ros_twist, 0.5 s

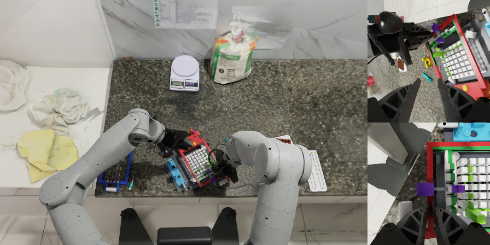R 365 -158 76, -12 23 -96, 88 47 0, 8. L 443 -36 211, -1 -71 -70, 0 70 -71, 31. Camera 8 12 1236, 47 -2 -88, -2 -100 2

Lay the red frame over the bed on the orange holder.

right_twist: {linear: {x: -0.001, y: 0.002, z: -0.018}, angular: {x: 0.00, y: 0.02, z: 0.02}}
right_gripper: {position: 0.000}
left_twist: {linear: {x: 0.000, y: 0.000, z: 0.000}, angular: {x: 0.00, y: 0.00, z: 0.00}}
left_gripper: {position: 0.031}
